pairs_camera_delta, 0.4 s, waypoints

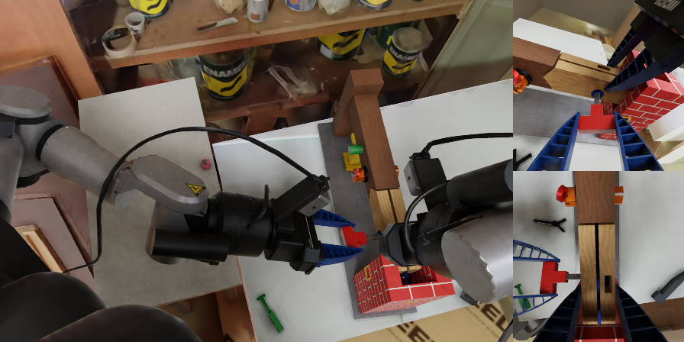R 219 108 637, -5 14 99, 99 -9 6, 40. L 147 108 662, 94 16 31, 11 71 -70, 44. Camera 775, 0 -41 -91

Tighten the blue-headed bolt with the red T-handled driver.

R: position x=+0 y=+0 z=+0 grip=-40 | L: position x=+1 y=+0 z=-1 rotation rx=+17.8 ry=-1.9 rz=+0.9 grip=-44
